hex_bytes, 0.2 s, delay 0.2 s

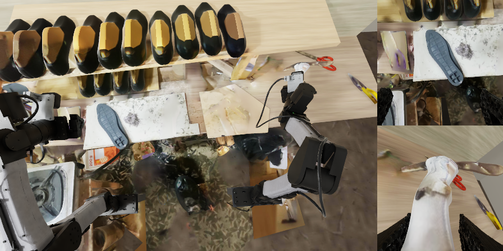R 476 735 413, 48 38 79, 80 -57 -21, 48. L -385 562 183, -3 87 49, 100 1 5, 94. Camera 878, 0 96 30, 100 0 0

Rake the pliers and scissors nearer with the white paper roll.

7F683A8BD8047DE808F2A800800800800800800000
